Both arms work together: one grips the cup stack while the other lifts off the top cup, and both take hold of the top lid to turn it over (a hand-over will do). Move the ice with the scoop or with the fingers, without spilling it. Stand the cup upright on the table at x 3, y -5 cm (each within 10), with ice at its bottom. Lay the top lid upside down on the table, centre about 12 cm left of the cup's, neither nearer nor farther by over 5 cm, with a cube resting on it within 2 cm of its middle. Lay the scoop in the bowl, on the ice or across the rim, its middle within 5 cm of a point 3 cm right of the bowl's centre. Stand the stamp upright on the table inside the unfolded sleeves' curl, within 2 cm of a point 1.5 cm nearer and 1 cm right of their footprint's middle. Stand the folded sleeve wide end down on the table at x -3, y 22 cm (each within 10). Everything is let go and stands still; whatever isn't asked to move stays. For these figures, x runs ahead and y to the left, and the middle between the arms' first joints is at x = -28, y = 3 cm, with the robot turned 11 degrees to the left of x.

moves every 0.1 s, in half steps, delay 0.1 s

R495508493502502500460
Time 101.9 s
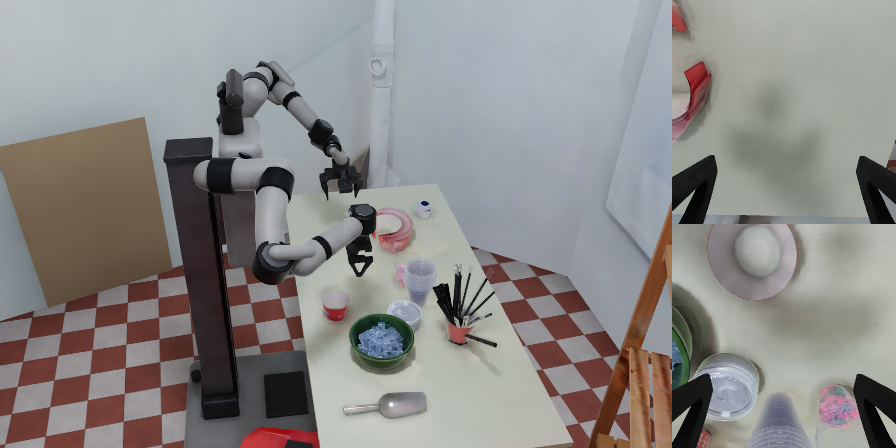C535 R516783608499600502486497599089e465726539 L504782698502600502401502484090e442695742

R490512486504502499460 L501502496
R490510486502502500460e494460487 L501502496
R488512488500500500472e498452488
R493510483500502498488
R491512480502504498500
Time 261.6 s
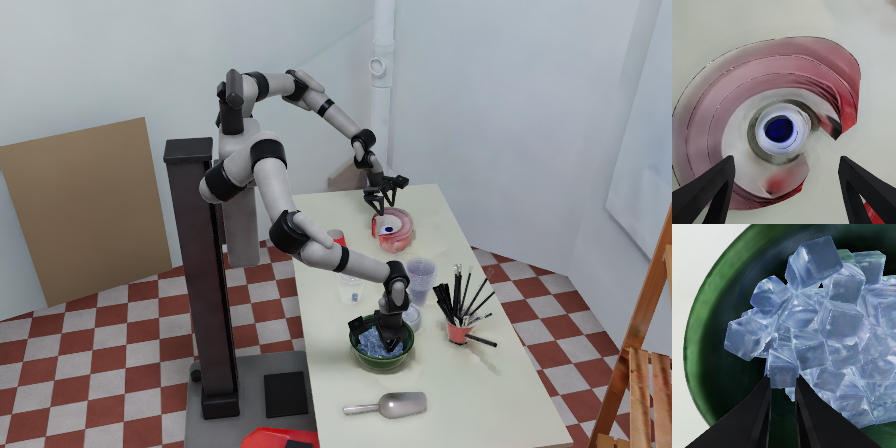C535 R537809552500600501479500598014e477709545 L542793696531593480445500417066e465697730

R494474499
R494470499
R494468497
R495470495
R494472497
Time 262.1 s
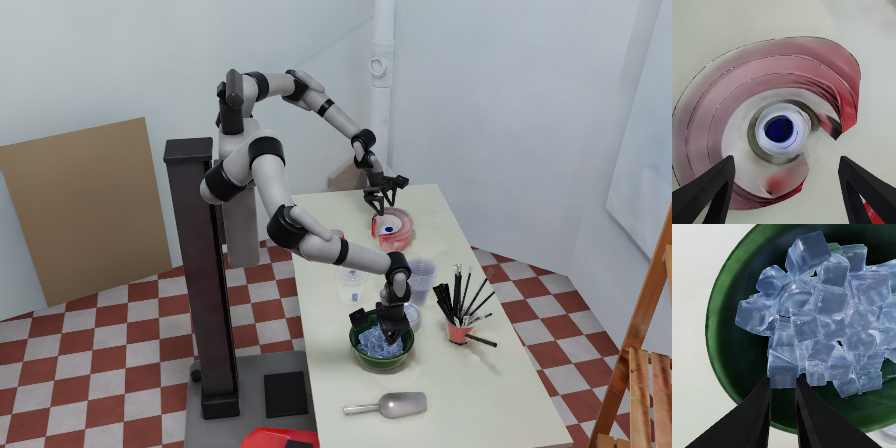C535 R538802553501600501479500598014e476704544 L542793696531593480445500417066e465697730

R492472499
R492476499
R494488497
R492498497
R492502499
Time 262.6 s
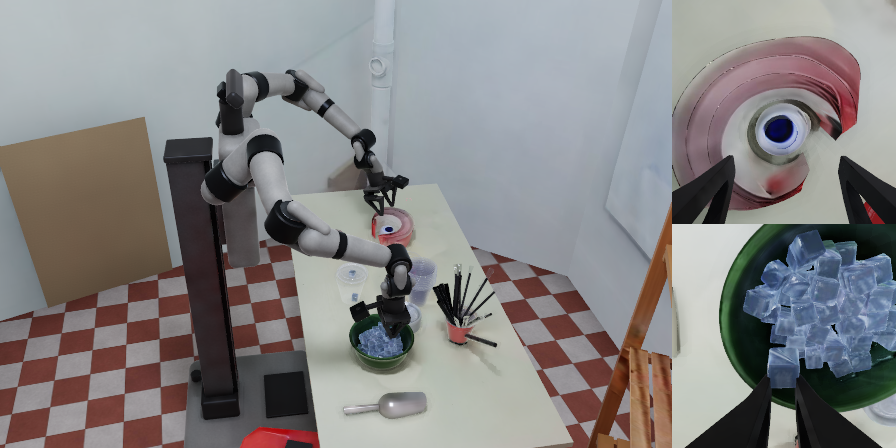C535 R538797552501600500479500598014e475701544 L542793696531593480445500417066e465697730

R492502499
R492502499
R492500497
R492502499
R494500499
R494500499
R494500499
R496500499
R496500499
R496500501
R496500499
R496500499
R496500499
R496500499
R499502508500498500500e500500500
R508504528503498494500e500498500
R521506558506496485500e500498502
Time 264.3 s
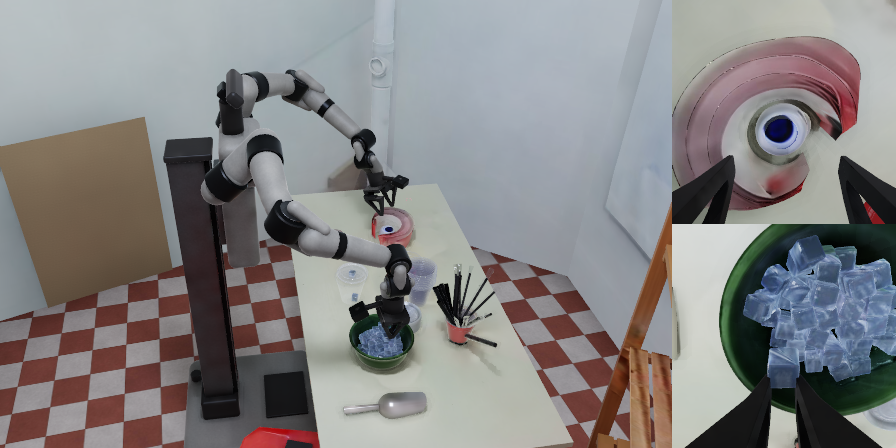C535 R537798553501600500478500598014e475701544 L542793696531593480445500417066e465697730

R531504588509498479500e500496502
R532498610512502476500e500496502
R530494622514508474500e500496502
R520488635516514476500e500496502
R507484628515522482500e499496504
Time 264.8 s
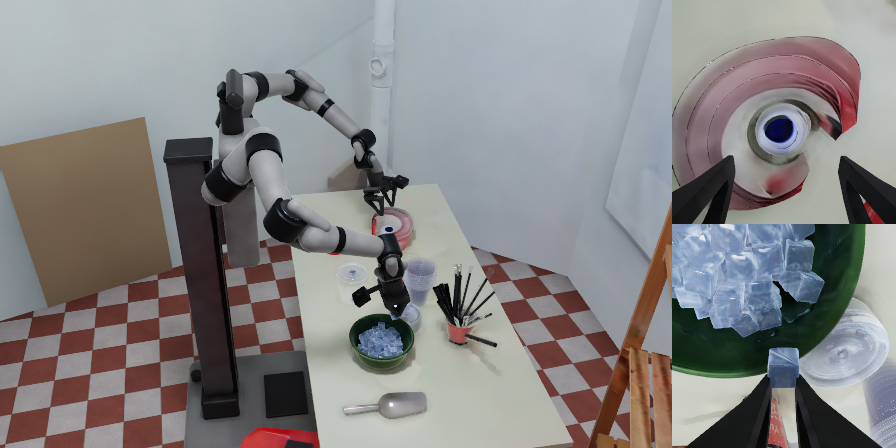C535 R544798578520598509481495598014e474700544 L542793696531593480445500417066e465697730

R488478628516528488500e499494504
R471478613510534498500e499494504
R451480596507540507500e499496504
R435484579504540515500e499496504
R416490562500538524500e499494504
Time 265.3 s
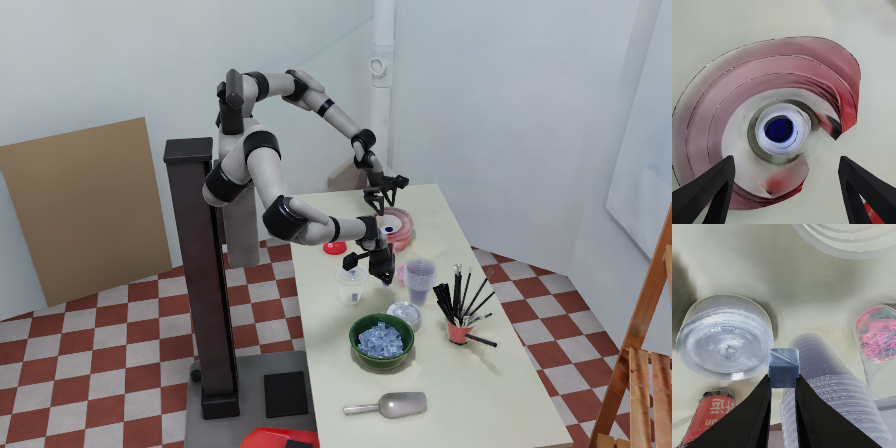C535 R537794606527596510512486598014e474699545 L542793696531593480445500417066e465697730

R408490545495536530500e499496504
R410488533493530529500e500496502
R417490524492524527500e500496502
R433494514492516523500e502498502
R460494510496508514500e502498502
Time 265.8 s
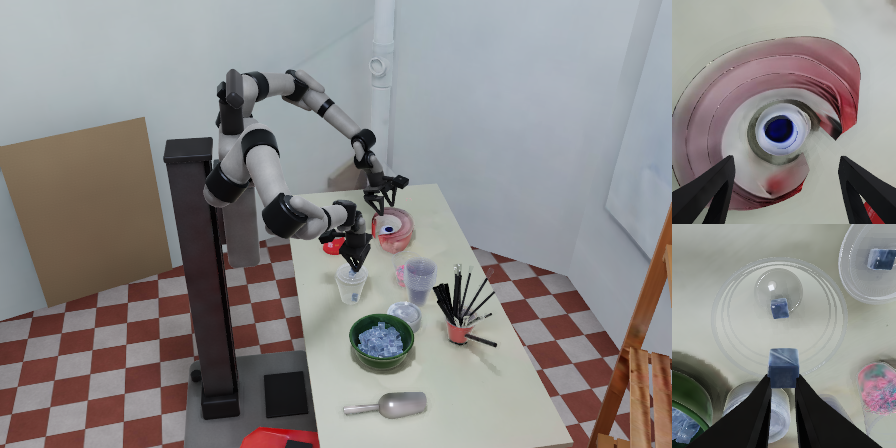C535 R515792616504600501540497591014e474698545 L542793696531593480445500417066e465697730

R485496504e500498500
R496498501
hold
hold
hold
R500510502
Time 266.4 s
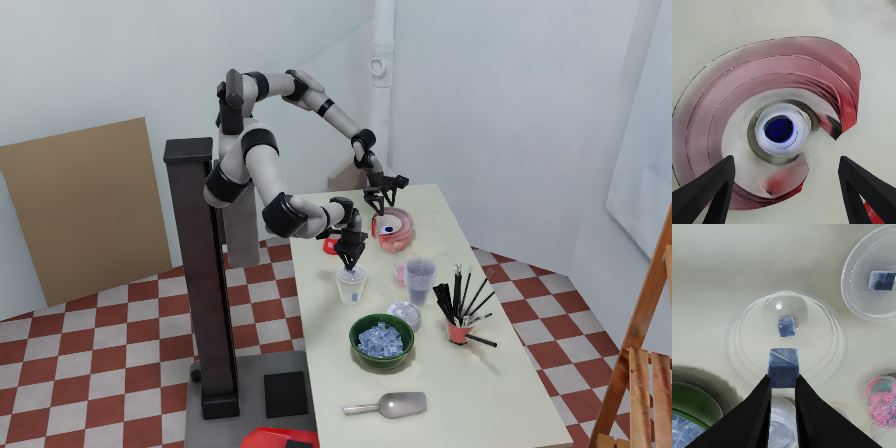C535 R511792616500600500543500590014e474698546 L542793696531593480445500417066e465697730

R500522502
R499532504
R500536498
R502528500
R502526502
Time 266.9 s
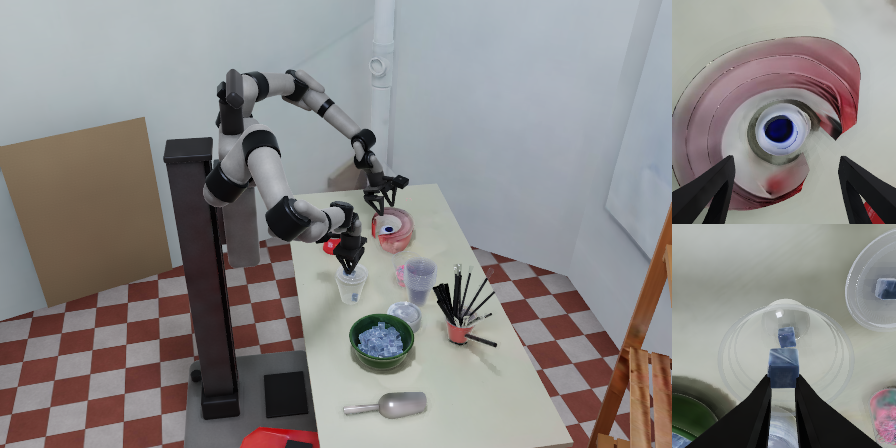C535 R511796617499600499543501590014e475701546 L542793696531593480445500417066e465697730

R502530500500500498500
R500534500
R500534500498500498500
R500534500
R500528502
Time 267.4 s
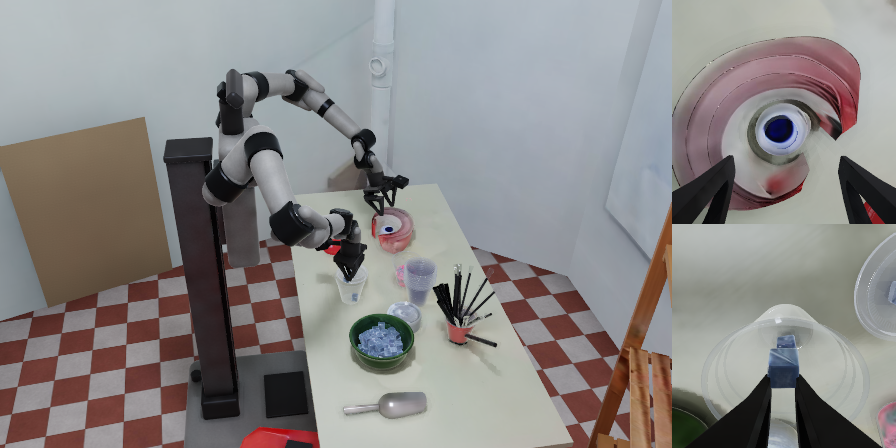C535 R511803617500600498543502590014e477706548 L542793696531593480445500417066e465697730

R502528500
R502530500e509510509
R502534498500500498500e509512509
R502524500
R508516503
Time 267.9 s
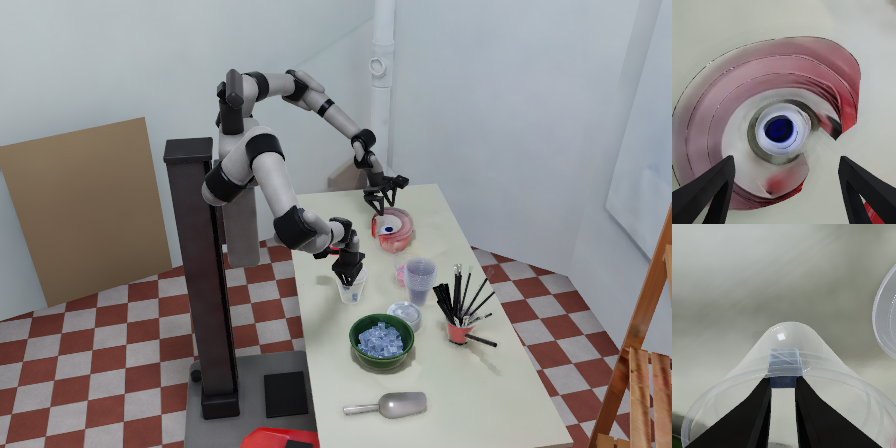C535 R510810617500600498543502590014e479709549 L542793696531593480445500417066e465697730

R506518501
R504514499500502498514
R504506501500500498513
R504502503500500498509
hold
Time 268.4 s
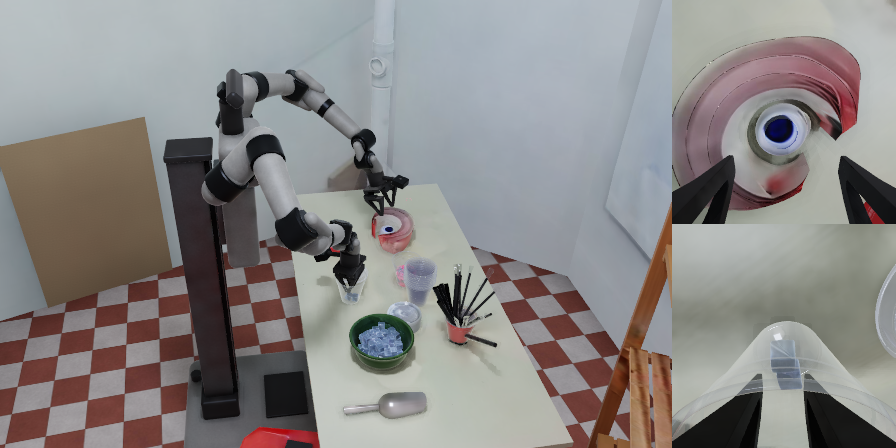C535 R511812617500600498543502590026e479711550 L542793696531593480445500417066e465697730

hold
hold
R502490500
R500478500
R500478500
R503474496
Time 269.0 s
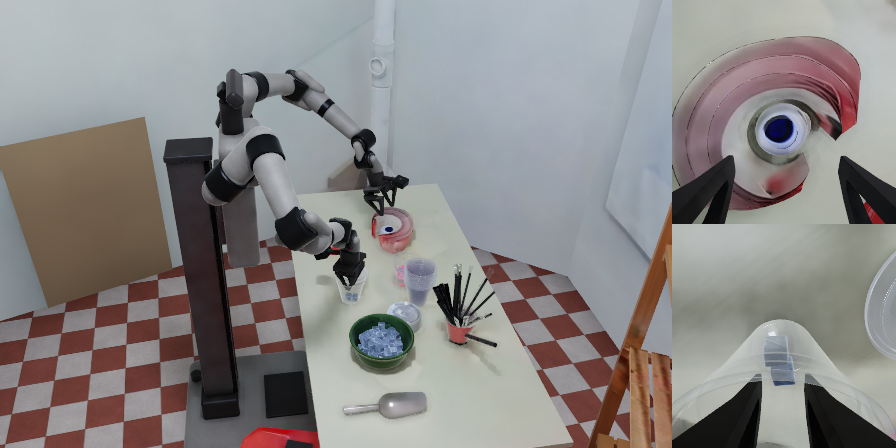C535 R511810618502600499543500591026e479710550 L542793696531593480445500417066e465697730

R499472494
R498468498502500502500
R500468498
R501468496
R504466499
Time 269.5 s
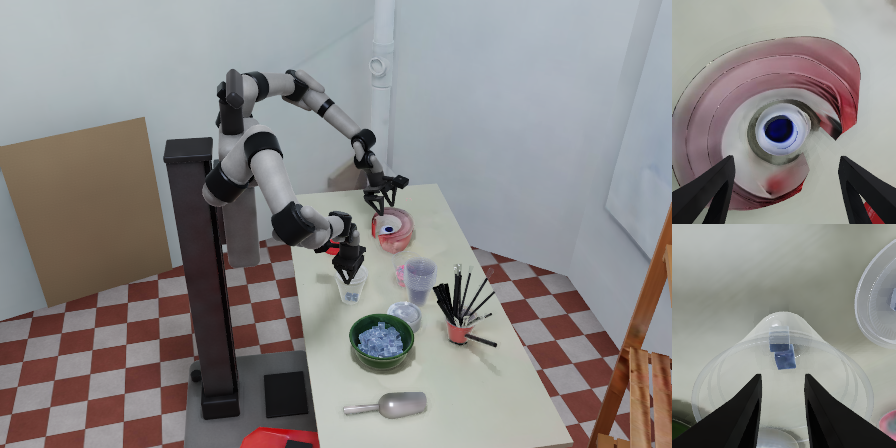C535 R510804618500600499543501590026e478705548 L542793696531593480445500417066e465697730

R504478499
R505478497
R502472498
R504464499
R504464499
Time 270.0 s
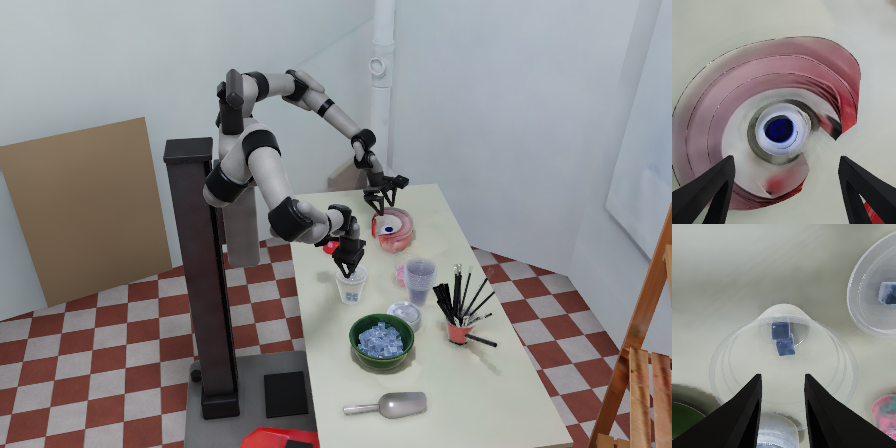C535 R510798618500600499543500590026e476702547 L542793696531593480445500417066e465697730

R505466497
R504466499
R504476499
R502476498502500500500e495474503
R500472498e495470503
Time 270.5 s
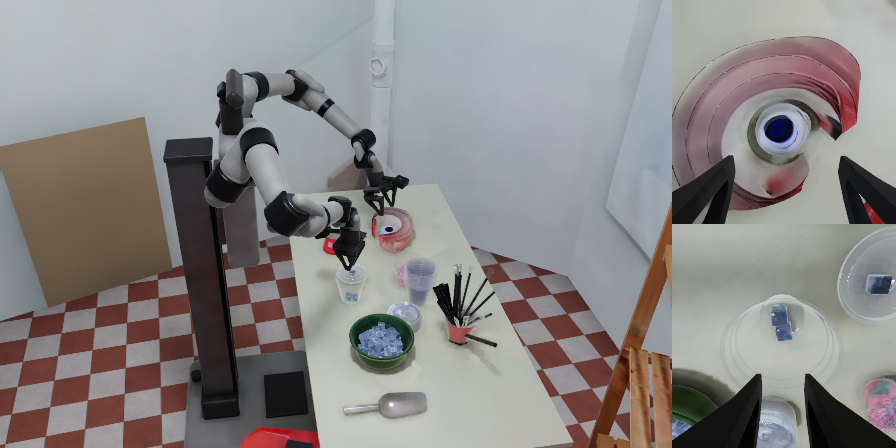C535 R511791618500600500543500590026e475697547 L542793696531593480445500417066e465697730

R505474497
R505488497
hold
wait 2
R500500498500502502500e500500500
R507504493501508504500e500500500
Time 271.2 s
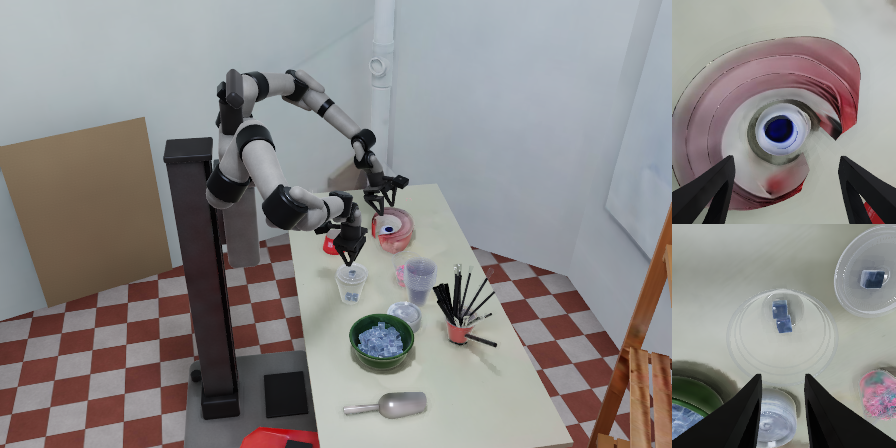C535 R511788617500600500543500590026e474694547 L542793696531593480445500417066e465697730

R514508486503518505500e498500498
R526514474505528505500e496500497
R535516467507538505500e497500495
R540522453505546507500e497502495
R545524446505554507500e495504495
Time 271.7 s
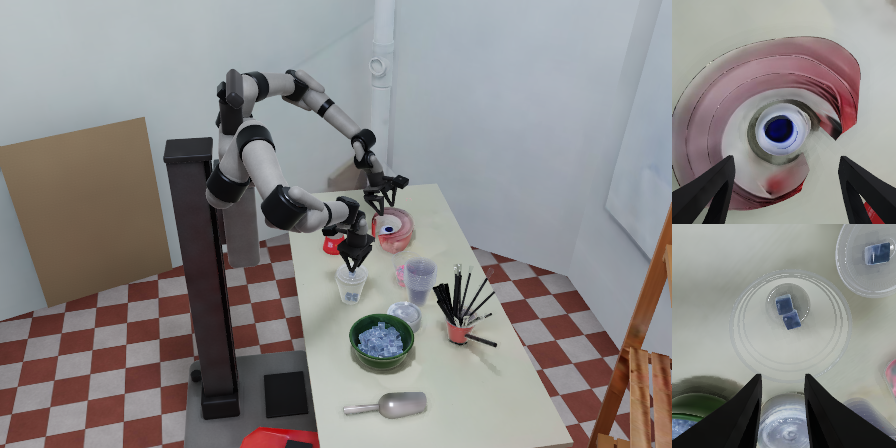C535 R515791612494600505562500579026e473694546 L542793696531593480445500417066e465697730

R550524435507560507500e495502495
R553526421505566507500e493502493
R557526408503572505500e493502493
R554526399504574503500e493502493
R550524384500576502500e493502493
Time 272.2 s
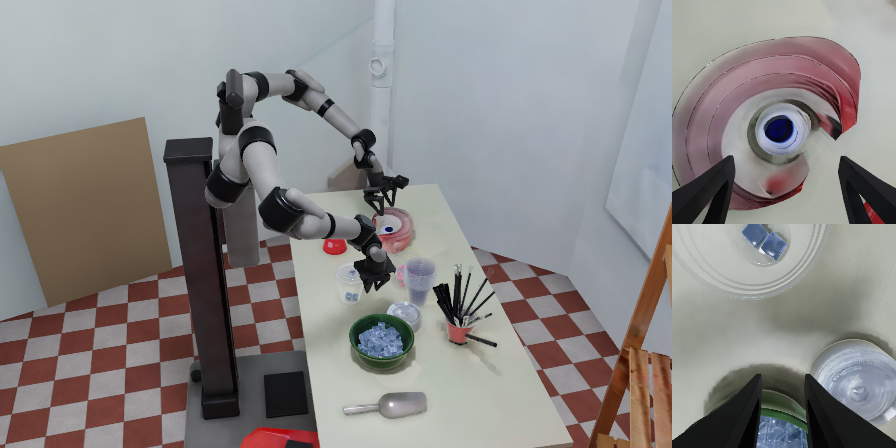C535 R527797594493599514595502532026e472694545 L542793696531593480445500417066e465697730

R544522373497580504500e493502493
R535518366495582503500e493502493
R522516358494582501500e491502493
R510512356492578501500e491500493
R498510358489576504500e493500495
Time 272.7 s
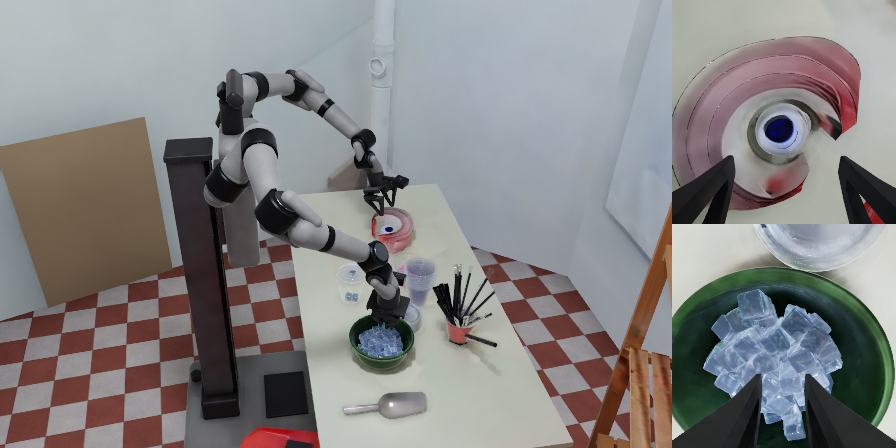C535 R536802562501599514592504462026e470694543 L542793696531593480445500417066e465697730

R489504363489574504500e495502495
R481500376491570503500e493500495
R472496382491566505500e493500495
R466494394491560505500e495500495
R467492410493554505500e495500495
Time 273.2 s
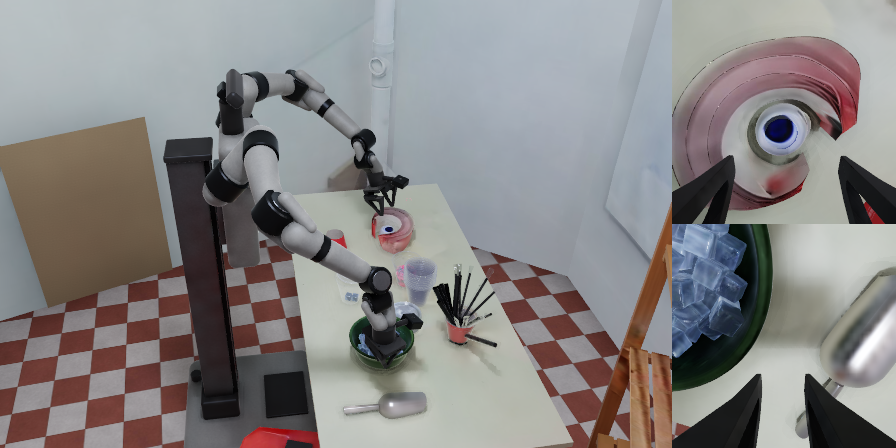C535 R531802531503600504551502414026e468694542 L542793696531593480445500417066e465697730

R465492424495546505500e496500497
R469492439495538505500e496500497
R473492451495532503500e496500497
R479494466498524502500e496500497
R487496478498514502500e498500500
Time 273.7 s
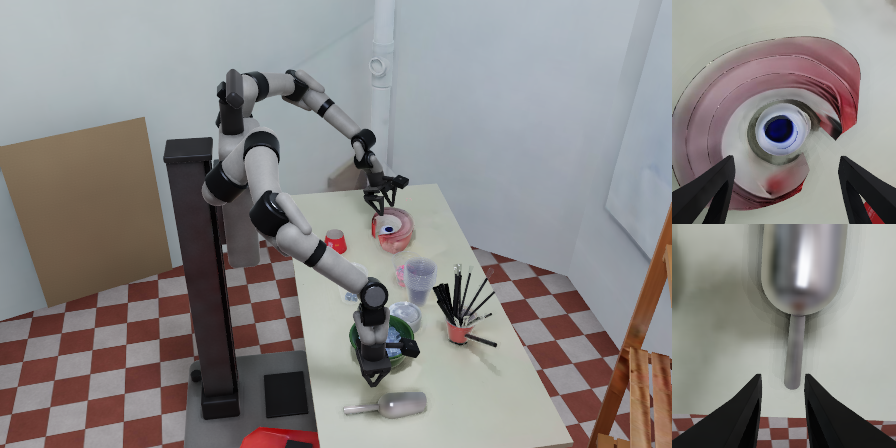C535 R524800515500600501518501402026e467694541 L542793696531593480445500417066e465697730

R496498487498506502500e500500500
R501498496
hold
hold
hold
R500512498500500500513
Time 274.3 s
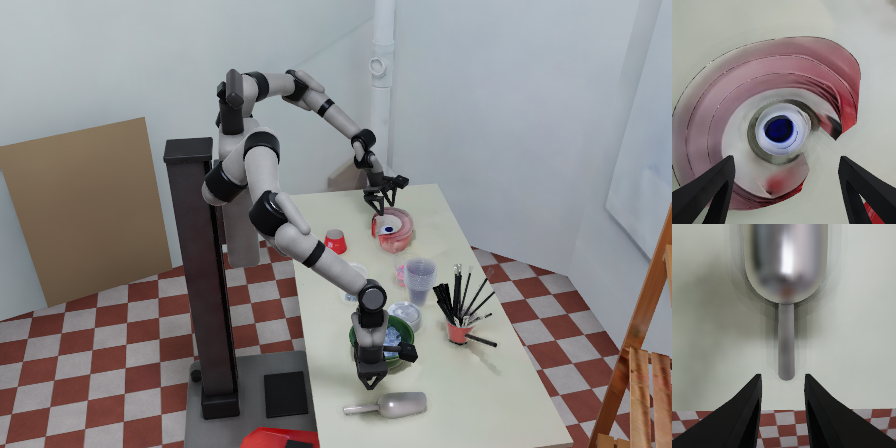C535 R522800513499600500514500401026e467694541 L542793696531593480445500417066e465697730

R500524498500498500513
R499532496498498500508
R501534504
R504528501
R502528498
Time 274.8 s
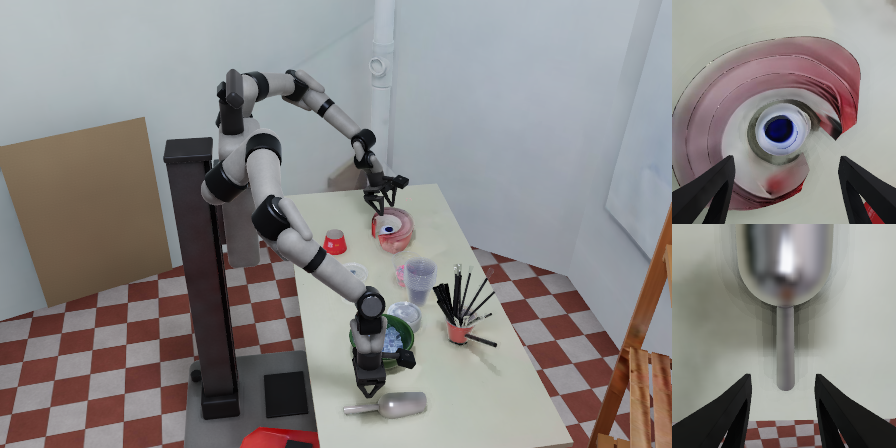C535 R521805513499600500514500401039e469698541 L542793696531593480445500417066e465697730

R504530499500498500500
R502532500
R502532500
R502532500500496498500
R502532500
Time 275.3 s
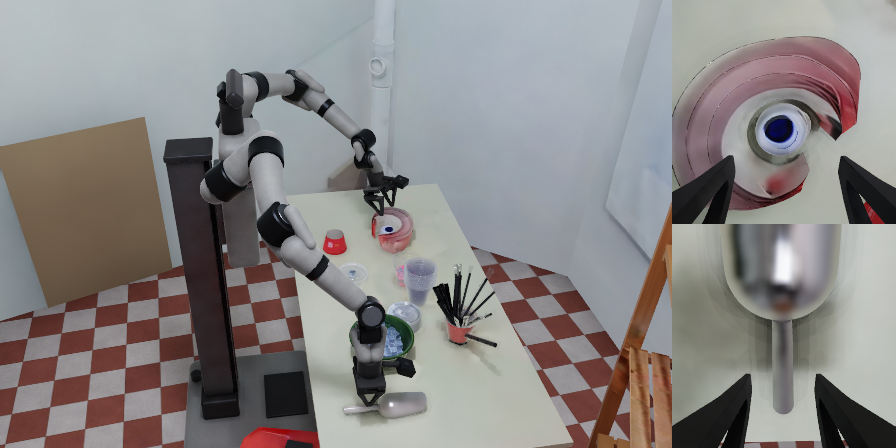C535 R522812512499600499515499401039e471703542 L542793696531593480445500417066e465697730

R500522500
R502520500
R504524501
R502526502
R501524504
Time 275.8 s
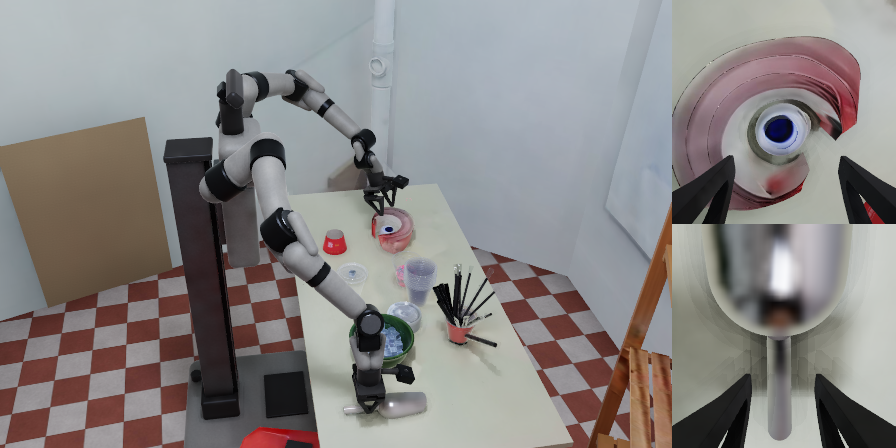C535 R522818512499600499515499401039e472707543 L542793696531593480445500417066e465697730

R502512502502498500492
R504502501500500500492
R504500501500500500485
R504500501500500498485
R502500500500500498485
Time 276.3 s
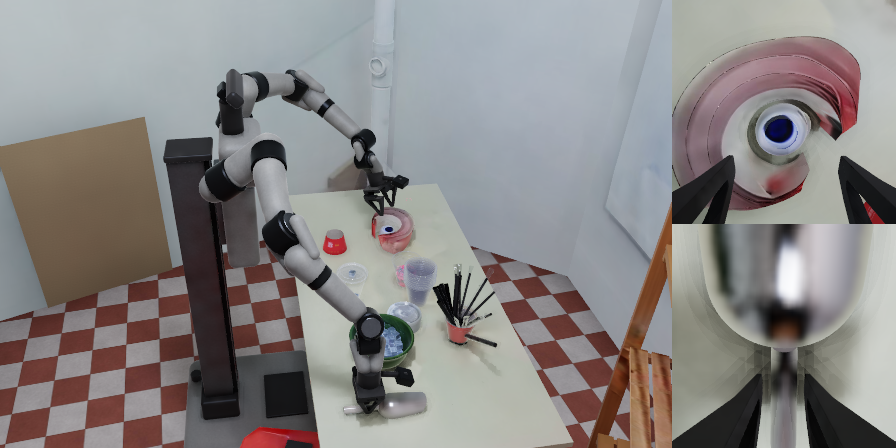C535 R522821512499600499516499401022e473709543 L542793696531593480445500417066e465697730

R502500500500500500489
R502500500500498500490
R502500500500498500491
R502500500500500500494
hold
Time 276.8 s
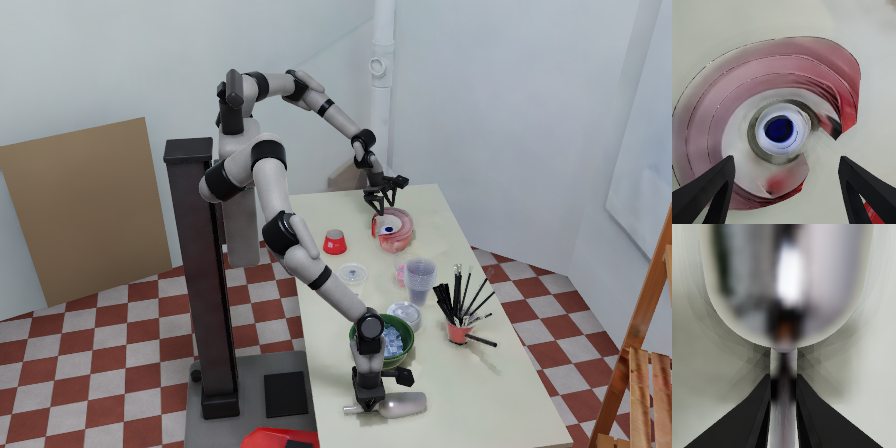C535 R522821512499600499516499401015e473708543 L542793696531593480445500417066e465697730

R502488500
R502476500
R502468500
R503464496
R499466496
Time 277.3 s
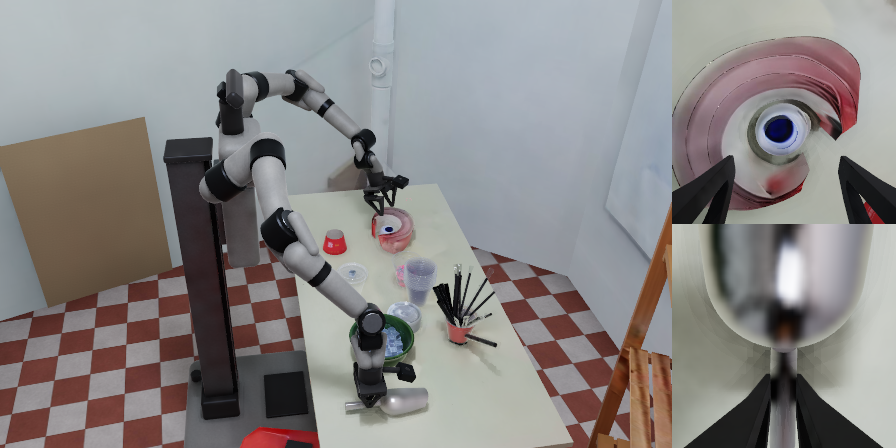C535 R523817513499600499516499401015e472706543 L542793696531593480445500417066e465697730

R498468498
R498468500
R498468500
R498468500
R498468498
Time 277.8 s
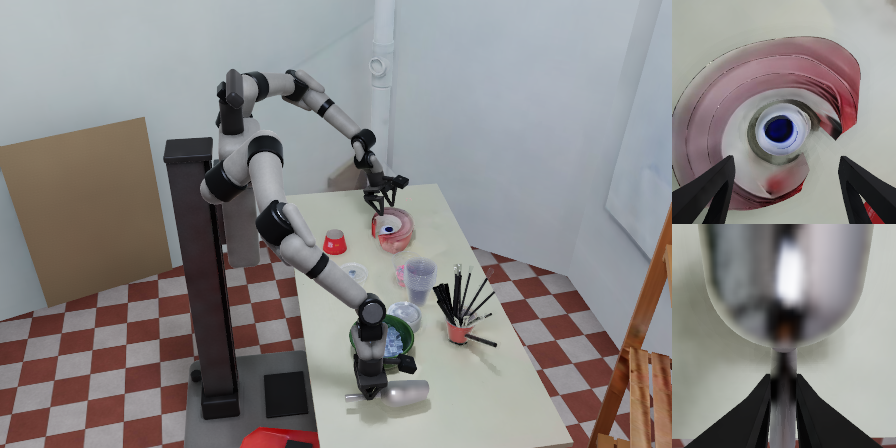C535 R523809513499600499516499401015e470700542 L542793696531593480445500417066e465697730

R498468498
R498468500
R498468502
R498468502
R498480500
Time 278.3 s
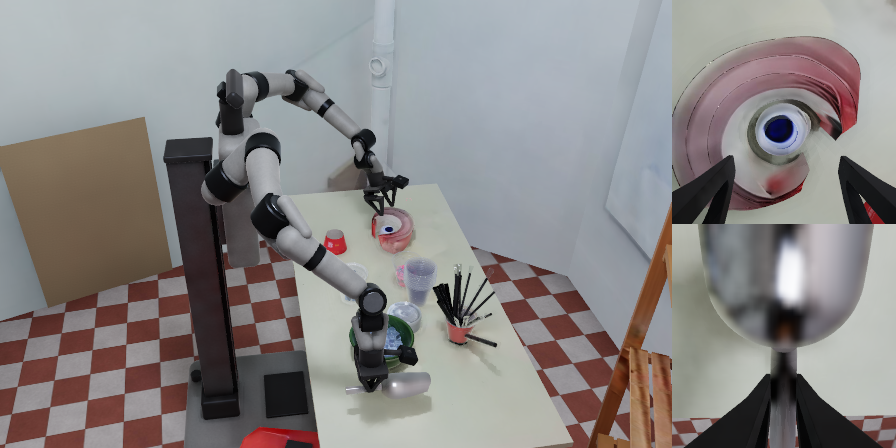C535 R523802512500600498516498401015e468696541 L542793696531593480445500417066e465697730

R498492500
R495500503
R496500501
R496500501
R496500501
R496500501
R496500501
R496500501
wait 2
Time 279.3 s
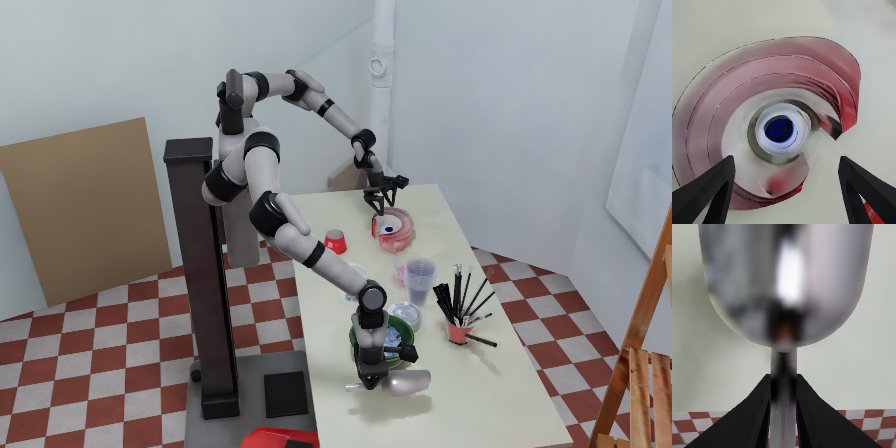C535 R523800512500600498516498401015e467694541 L542793696531593480445500417066e465697730

hold
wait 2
R502502510e500500500
R511506536501500496490e502500502
R521510572503498494490e505498505
R526510597501498494490e509500507
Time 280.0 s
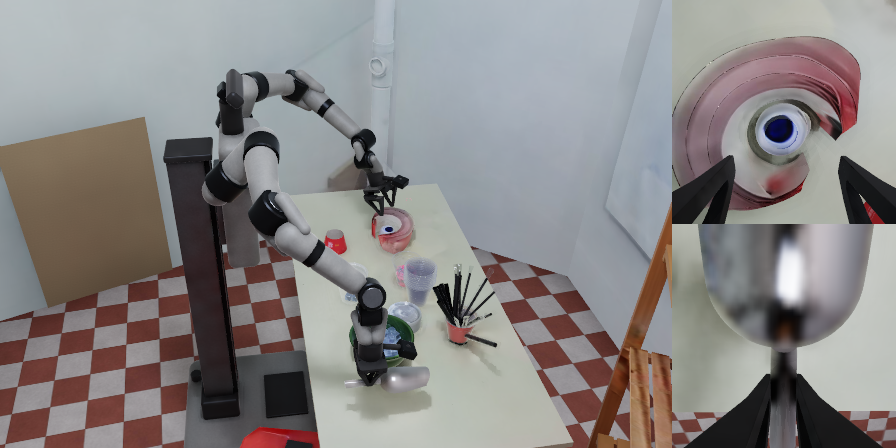C535 R522800517500600499515499401015e467694541 L542793696531593480445500417066e465697730

R528508620501498494490e513500510
R517504628e515498510
R504498616500498500490e513498510
R499492599498500502490e511496510
R494490578497500504490e509498509
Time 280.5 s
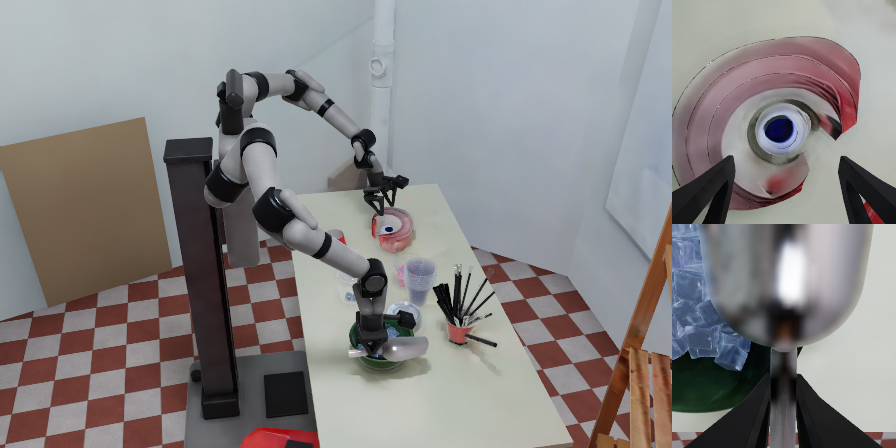C535 R524802545501600500515500401015e469693543 L542793696531593480445500417066e465697730

R493494547e505498505
R500496516e502498502
hold
R504500499
R504500499
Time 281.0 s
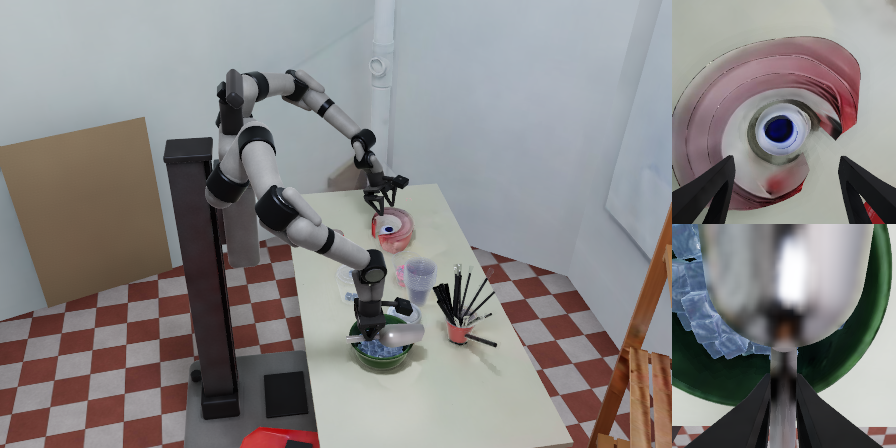C535 R523801554499600500516500401015e470693544 L542793696531593480445500417066e465697730

hold
hold
R504500499
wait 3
R504510503
R505518509
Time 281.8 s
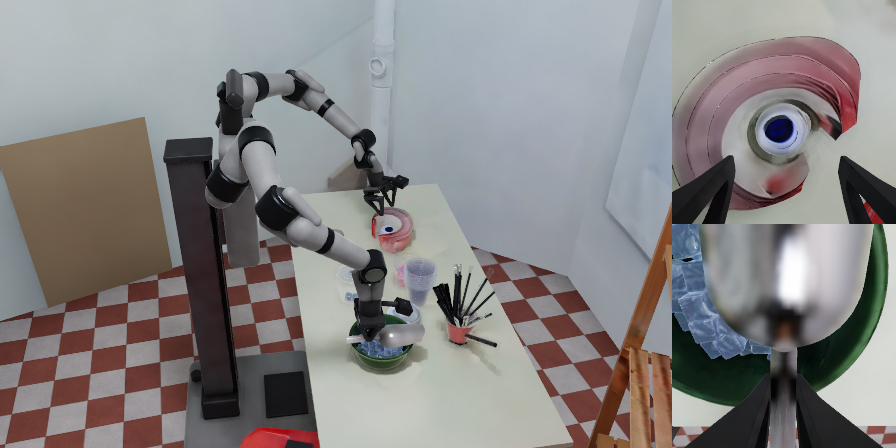C535 R523801554499600499516500401015e470693544 L542793696531593480445500417066e465697730

R503520507
R500518502
R500510498500500500522
R502504500500500500522
R502502500500500500517
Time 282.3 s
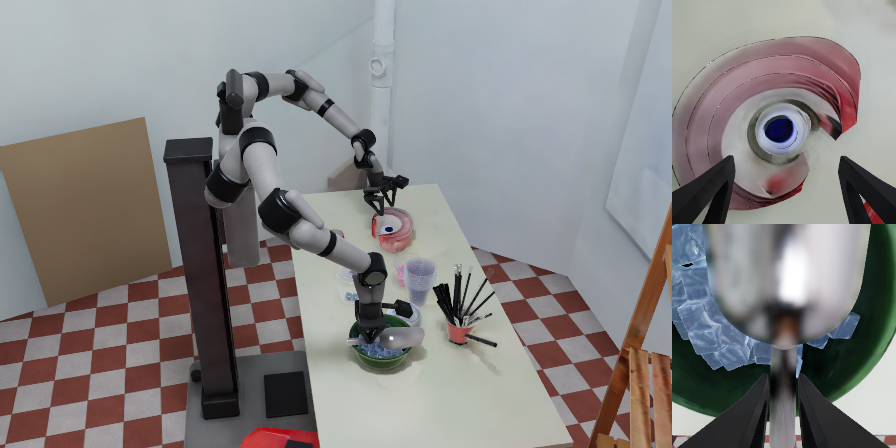C535 R523804555499600500516500401025e472695545 L542793696531593480445500417066e465697730

hold
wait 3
R500490500
R500478500
R500480500e499478508
R500476500e497474508
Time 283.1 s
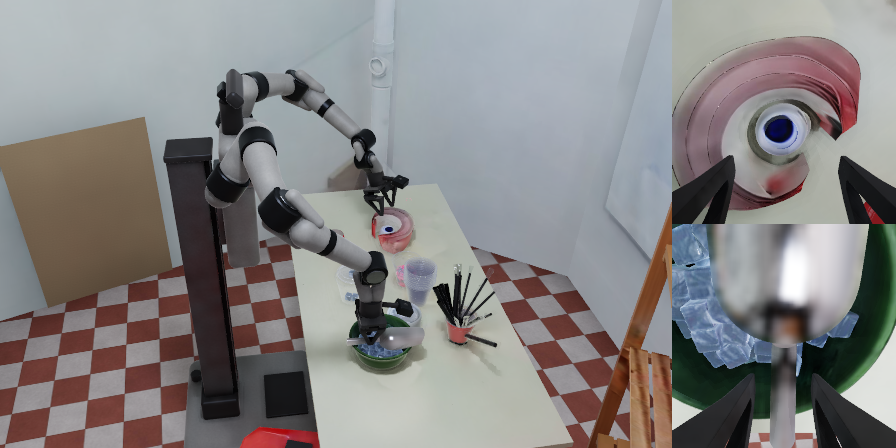C535 R523802555499600499516499401035e472694545 L542793696531593480445500417066e465697730

R506470499
R507466507
R501466504
R498480502
R500480500
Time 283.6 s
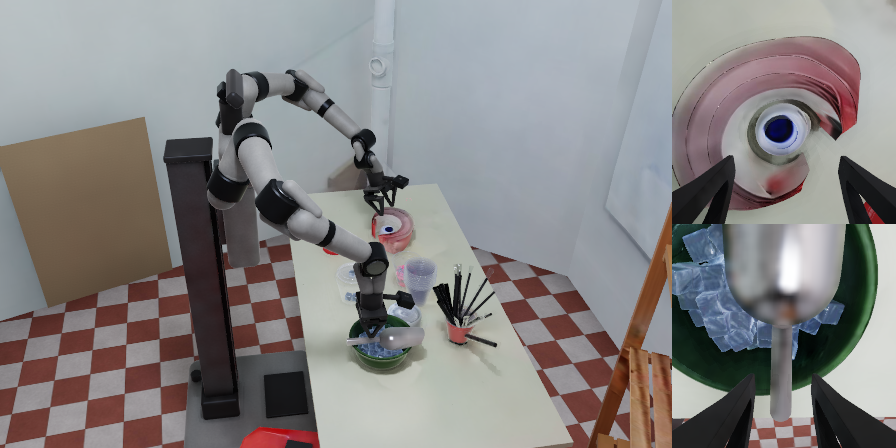C535 R524796555500600498516499401035e470689546 L542793696531593480445500417066e465697730

R498474502
R500476502e495476509
R500488502e498482510
R506494503
R507498509
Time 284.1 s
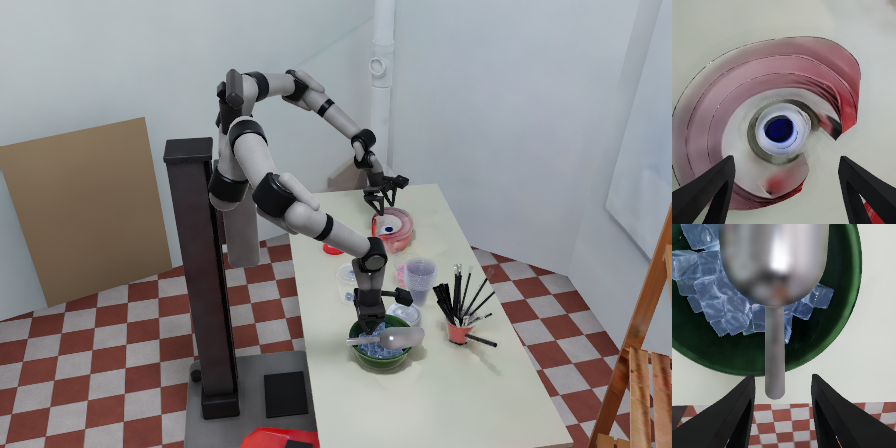C535 R522792553498600498516498401035e469686546 L542793696531593480445500417066e465697730

R505498505
R503498505
R503498505
R503498505
R504498503
